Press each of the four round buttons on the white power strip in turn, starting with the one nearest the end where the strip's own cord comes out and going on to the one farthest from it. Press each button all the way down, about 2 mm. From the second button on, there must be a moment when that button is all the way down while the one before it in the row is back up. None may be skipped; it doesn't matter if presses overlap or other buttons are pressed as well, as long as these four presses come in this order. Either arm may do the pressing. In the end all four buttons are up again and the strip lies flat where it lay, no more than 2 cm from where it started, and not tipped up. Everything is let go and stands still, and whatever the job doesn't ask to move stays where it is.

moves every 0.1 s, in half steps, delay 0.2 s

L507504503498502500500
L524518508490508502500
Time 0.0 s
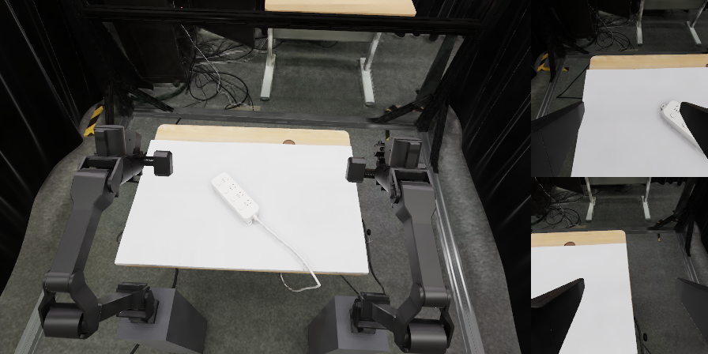C557 R576673374506565576600500492086 L421672380504565576600500494086

L545534515481516505500
L568552519471524507500
L588568517463530510500
L606578512458536515500
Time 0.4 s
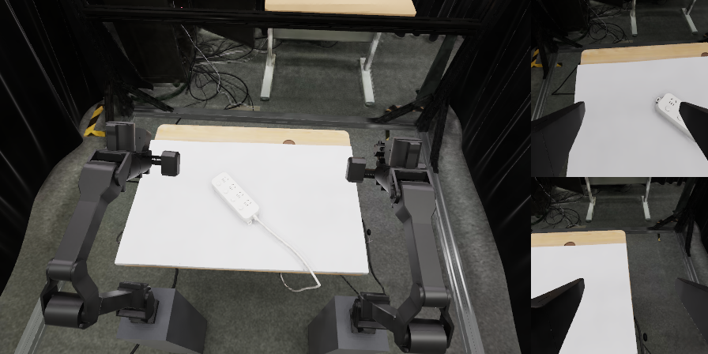C557 R576673374506565576600500492086 L427676382509572569599501487086

L618588500456540518500
L622596487455544520500
L622598475455544522500
L615596462458544526500
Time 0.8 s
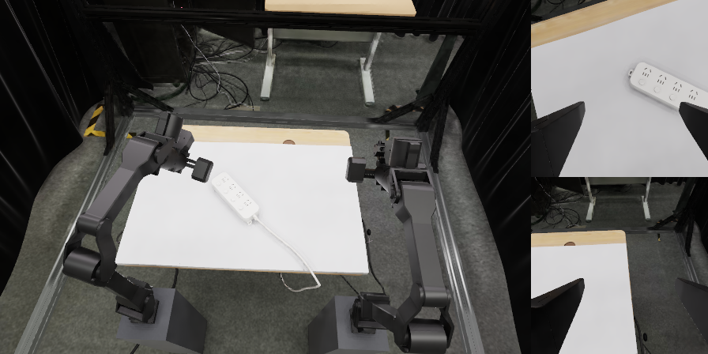C557 R576673374506565576600500492086 L449693383515589542592503461086

L603590452462540525500
L588582448468536524500
L569570452473530521500
L548552461480522516500
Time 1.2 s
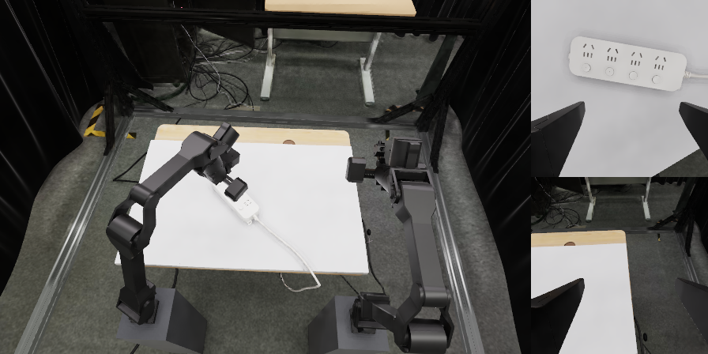C557 R576673374506565576600500492086 L473714374505600508574502433086

L528530475488512510500
L510510490494506503500
hold
hold
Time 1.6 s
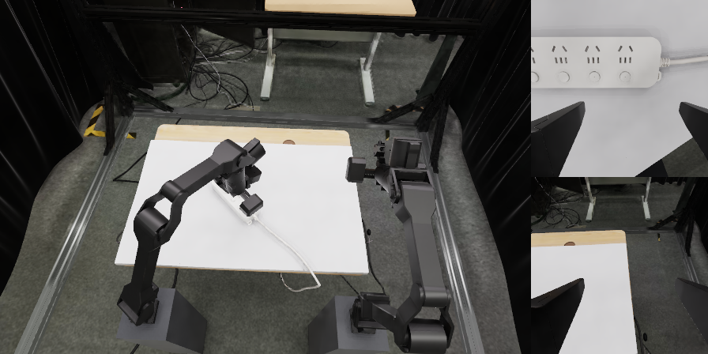C557 R576673374506565576600500492086 L479721368498600498566500425086

hold
hold
hold
L503512504500498500460
L505522505500498500460
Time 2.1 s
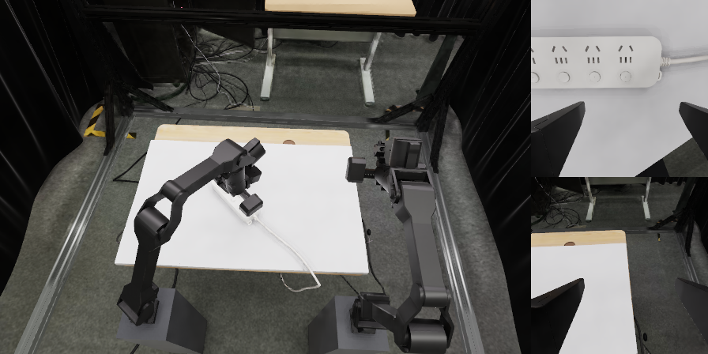C557 R576673374506565576600500492086 L479721368498600498566500425086

L505530507500500500460
L503530508500500500460
L503528506500500502471
L503528506500500502482
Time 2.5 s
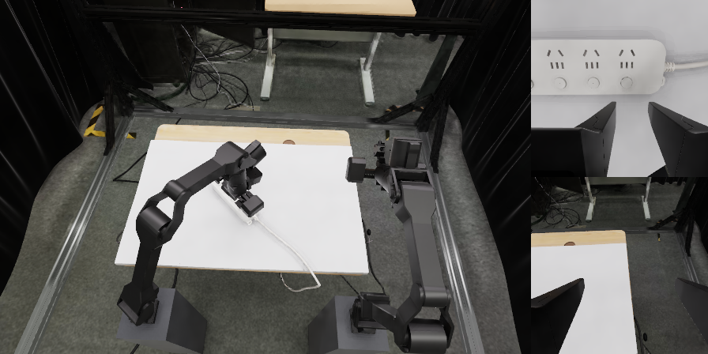C557 R576673374506565576600500492086 L480725370498600499566500425023

L503528506
L501528504
L501528504500498500500
L501528504
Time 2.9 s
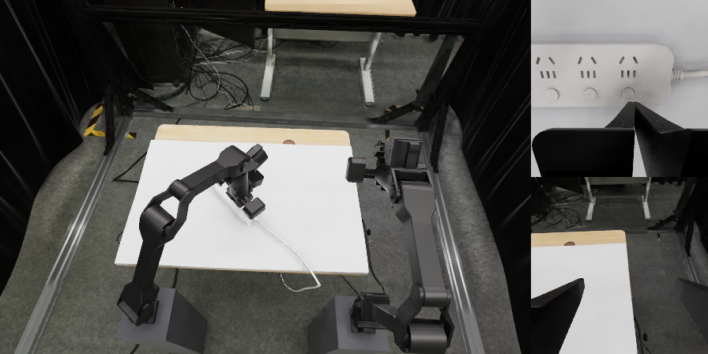C557 R576673374506565576600500492086 L481730370498600499566500425000

L500526500
L500524500
L500516500
L498510500
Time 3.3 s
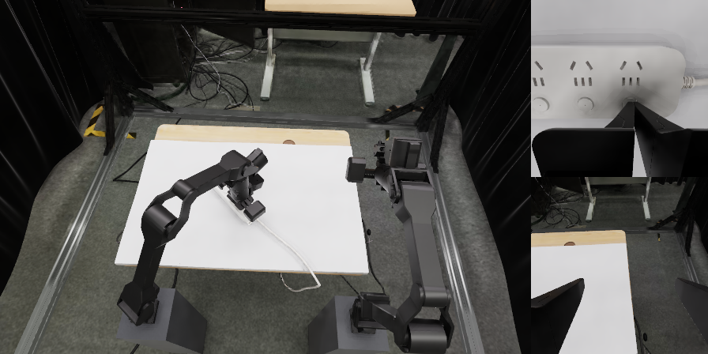C557 R576673374506565576600500492086 L481735371498600499567500425000

L498496500
L496482503
L490480512
L485482517
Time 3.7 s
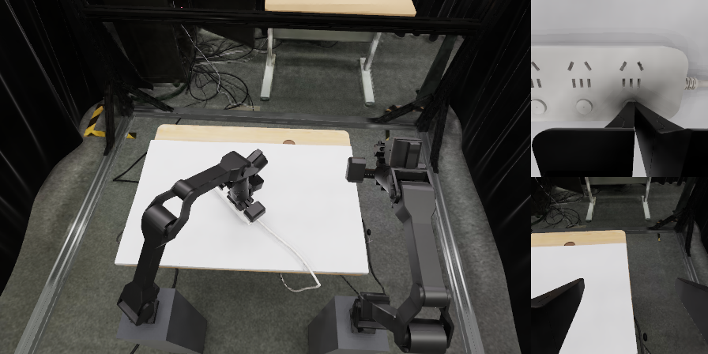C557 R576673374506565576600500492086 L481736371498600499567500425000

L483484521
L488488514
L486496515
L483504519
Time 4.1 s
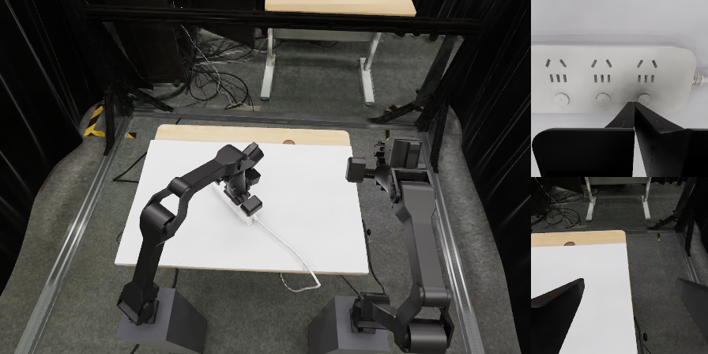C557 R576673374506565576600500492086 L478732374498600499567500426000

L487506517
L486510515
L486516515
L492514510
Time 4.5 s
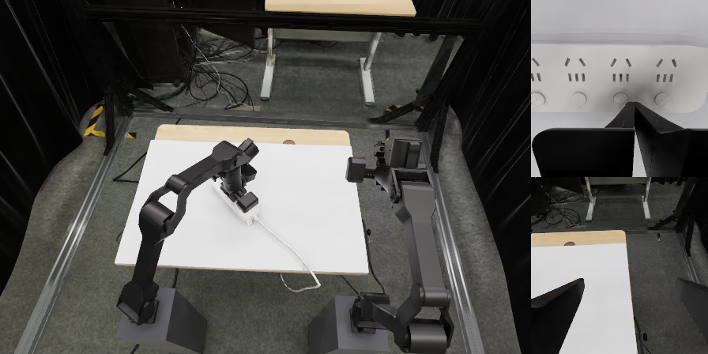C557 R576673374506565576600500492086 L475733377498600498567500426000

L497514505
L500516500
L498516500
L500510500
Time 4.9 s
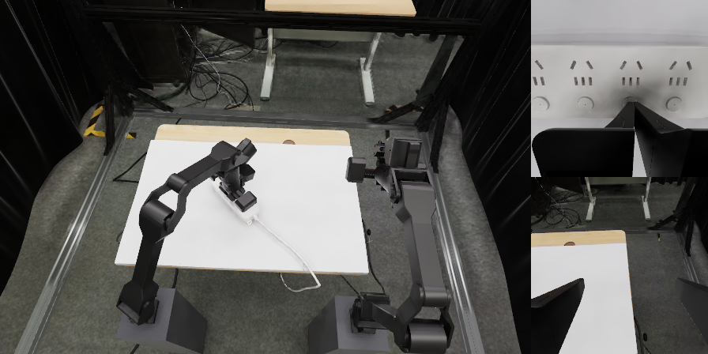C557 R576673374506565576600500492086 L474735379498600499567500426000

L496496501
L494484503
L490480512
L487482517
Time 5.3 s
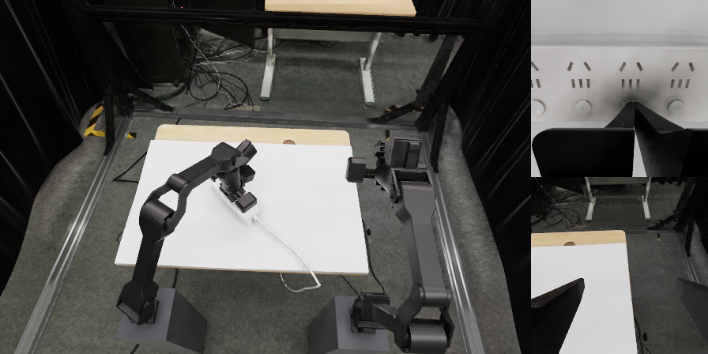C557 R576673374506565576600500492086 L474735379498600499567500426000

L483484519
L486488515
L485496517
L483504519
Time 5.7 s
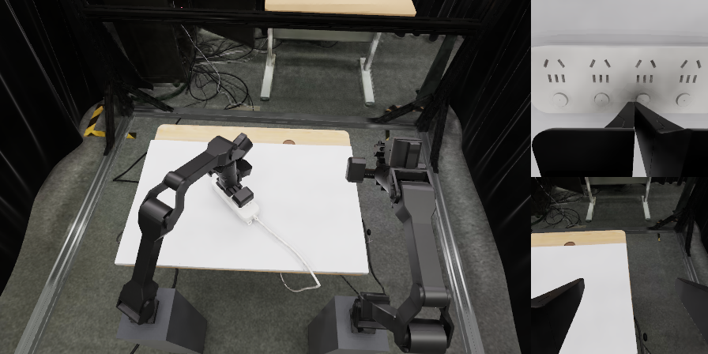C557 R576673374506565576600500492086 L471732382498600498567500426000

L486506515
L488510512
L488516514
L490512512
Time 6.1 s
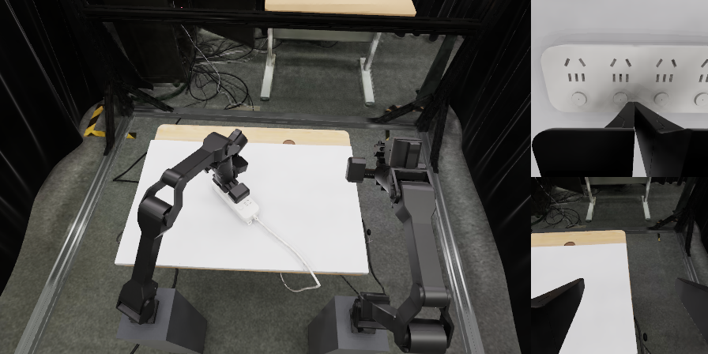C557 R576673374506565576600500492086 L468732385498600498567500426000

L495514505
L500518502
L500516500
L500510500
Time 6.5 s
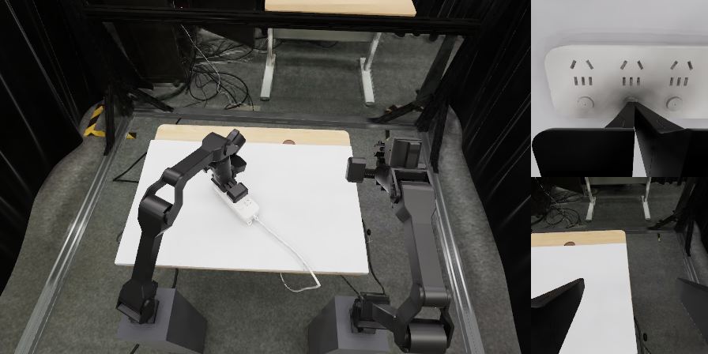C557 R576673374506565576600500492086 L467735386498600498567500426000

L496496501
L494484503
L490480510
L486482515
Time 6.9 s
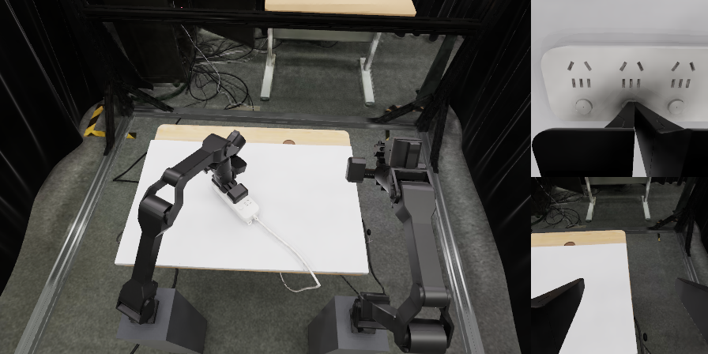C557 R576673374506565576600500492086 L467735387498600498567500426000

L483484519
L487488517
L485496517
L481504520
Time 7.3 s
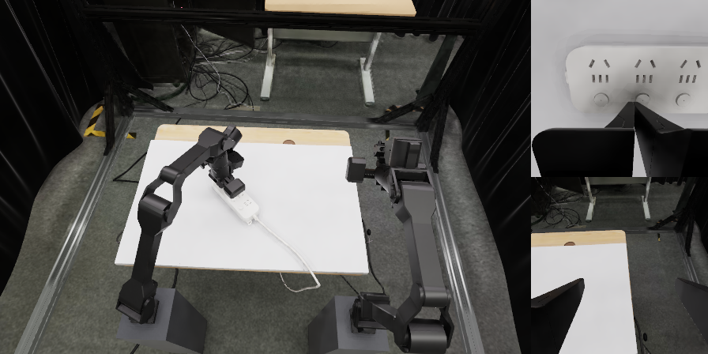C557 R576673374506565576600500492086 L464732389498600498567500426000

L486506515
L488510514
L489516516
L492512510
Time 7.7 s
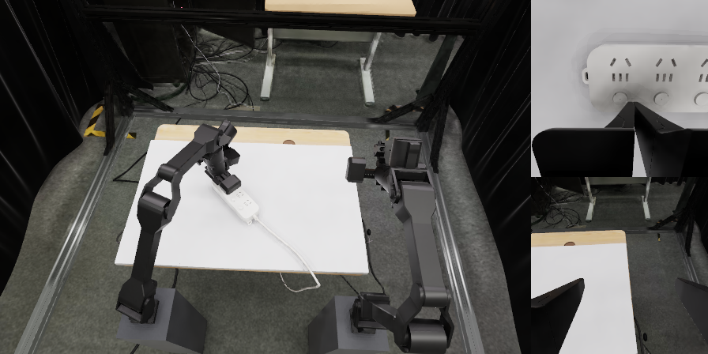C557 R576673374506565576600500492086 L462732393498600498567500426000

L495512505
L500518500
L498516498
L498510500
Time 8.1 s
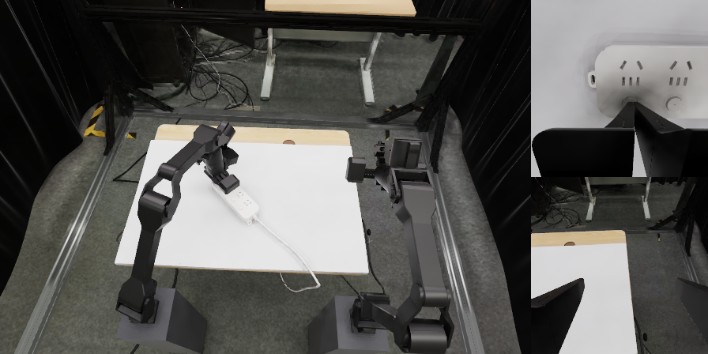C557 R576673374506565576600500492086 L460735394498600498567500426000

L500496500
L498482498
L500476500
L498472498500500500534
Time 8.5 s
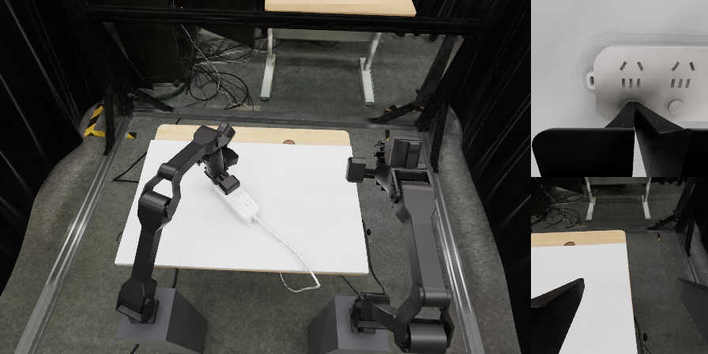C557 R576673374506565576600500492086 L460735394499600498567500426000

L498470498500500500534
L498470498500500500527
L498470498500500500505
L499470496
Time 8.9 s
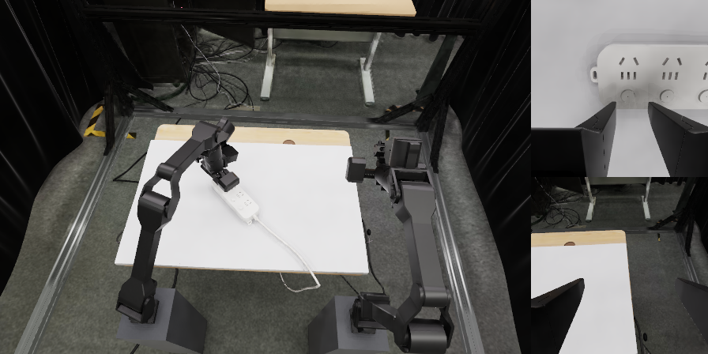C557 R576673374506565576600500492086 L460730394498600498567500426032

L498482498
L497482496500500500535
L499476496500500500535
L497470492500500500521
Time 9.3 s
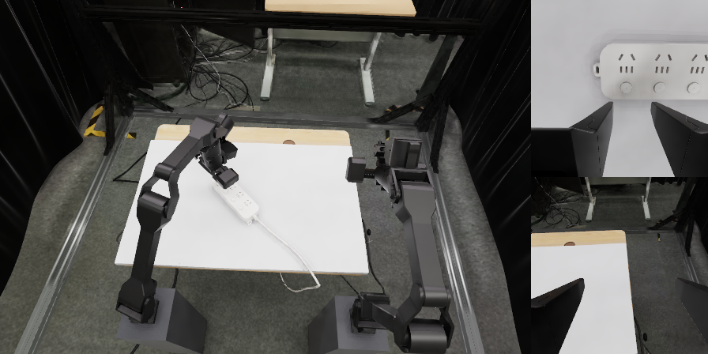C557 R576673374506565576600500492086 L460725394498600498567500426040

L495470493
L495474495
L497474494500500500518
L497472492500500500518
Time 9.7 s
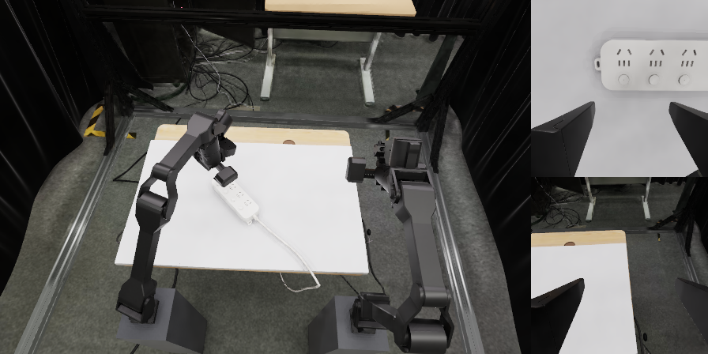C557 R576673374506565576600500492086 L459720392498600498567500426067

L496470490500500500508
L497480492
L497484494504500497500
L495484495506500497500
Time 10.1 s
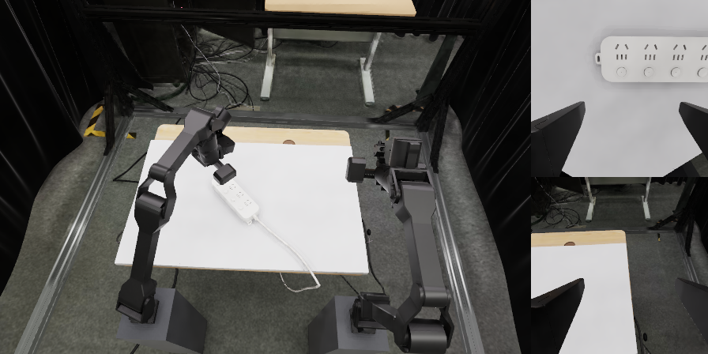C557 R576673374506565576600500492086 L459714391498600498567500426085

L497490496
hold
hold
hold
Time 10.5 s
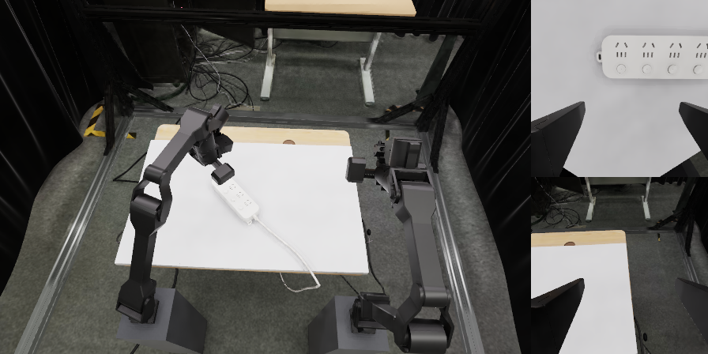C557 R576673374506565576600500492086 L458712390500600501567501426085

hold
hold
hold
hold
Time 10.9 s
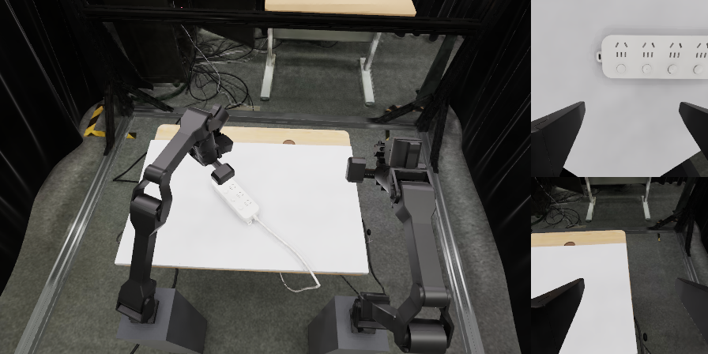C557 R576673374506565576600500492086 L458712390500600501567501426085

hold
hold
hold
hold
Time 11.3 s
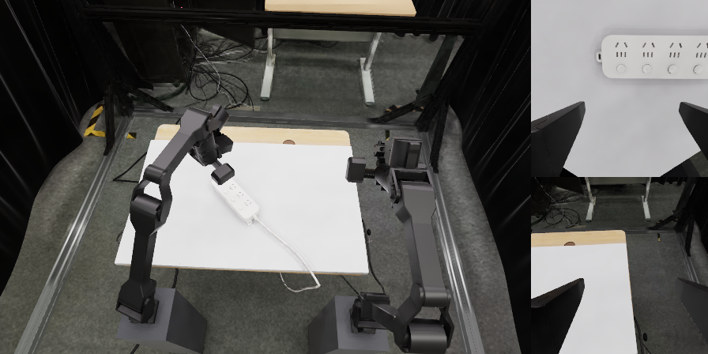C557 R576673374506565576600500492086 L458712390500600501567501426085

hold
hold
hold
hold
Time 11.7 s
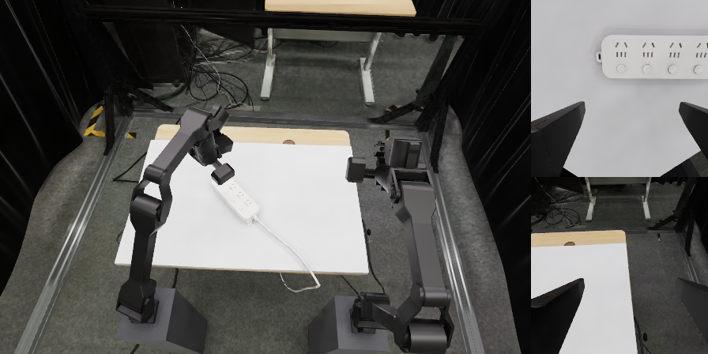C557 R576673374506565576600500492086 L458712390500600501567501426085

done
